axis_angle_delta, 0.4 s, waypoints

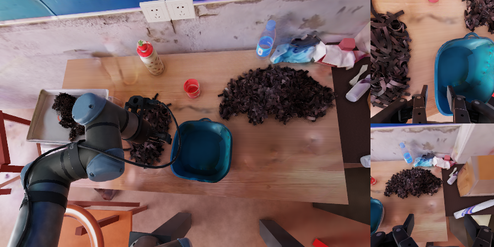R 379 -339 429, 48 -2 -88, -4 -100 0, 87. L 410 202 145, -5 -34 -94, -15 -93 34, 37. Camera 293 -4 851, 24 18 -95, 4 -98 -18

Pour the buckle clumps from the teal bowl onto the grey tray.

right gripper: 8.7
left position: 0.1 0.2 0.5; rotation: 0.27 -0.96 -0.09 0.2; gripper: 3.6
